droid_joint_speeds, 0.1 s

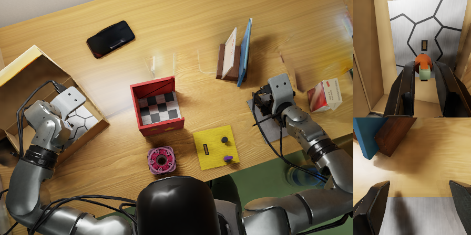R joints -21 -76 39 0 78 13 1, 312 -273 23, 73 16 -67, 22 -98 0, 61. L joints -74 75 -62 1 -9 62 -71, 293 276 78, 10 4 -99, -79 -60 -10, 17. Camera 97 10 942, 19 -3 -98, -15 -99 0

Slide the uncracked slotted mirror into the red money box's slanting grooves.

[0.02, 0.02, 0.01, 0.02, -0.02, -0.03, 0.02, 0.25, 0.00, 0.00, 0.00, 0.00, 0.00, 0.00, 0.00, 1.00]
